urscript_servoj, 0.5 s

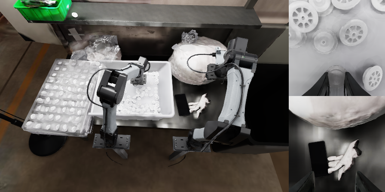R joints -14 78 98 -85 -6 -12, 276 -280 306, 44 0 -90, -1 -100 -1, 46. L joints -21 114 76 -36 -6 -21, 401 92 29, 29 0 -96, 0 -100 0, 20. Camera -178 38 901, 48 1 -88, 4 -100 0
servoj([-0.2378, 1.3636, 1.7160, -1.4779, -0.1102, -0.2108]) # right
rq_move(136) # right
servoj([-0.3690, 1.9914, 1.3232, -0.6220, -0.1073, -0.3593]) # left
rq_move(203) # left

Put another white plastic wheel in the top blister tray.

rq_move(135) # right
servoj([-0.3462, 1.8645, 1.2973, -0.6163, -0.1041, -0.3363]) # left
rq_move(215) # left
